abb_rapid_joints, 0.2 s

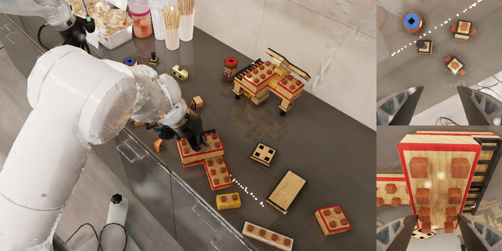R joints 43 -97 -68 -92 32 5 36, 524 -103 80, 44 -24 -86, 48 87 1, 45. L joints -66 -46 92 -94 -100 41 -25, 450 409 130, 26 1 -97, -46 -88 -13, 43. Camera 133 -458 807, 42 46 -78, 74 -67 0
T_ROB_R: MoveAbsJ [43.1,-97.0,-68.4,-92.0,32.2,5.3,36.0], vmax, fine, tool0;
T_ROB_R: g_MoveTo 45.2;
T_ROB_L: MoveAbsJ [-65.6,-46.0,92.3,-93.6,-99.5,40.6,-24.6], vmax, fine, tool0;
T_ROB_L: g_MoveTo 42.8;

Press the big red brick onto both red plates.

T_ROB_R: MoveAbsJ [42.9,-96.9,-68.5,-91.8,32.1,5.5,36.0], vmax, fine, tool0;
T_ROB_R: g_MoveTo 0.0;
T_ROB_L: g_MoveTo 43.7;
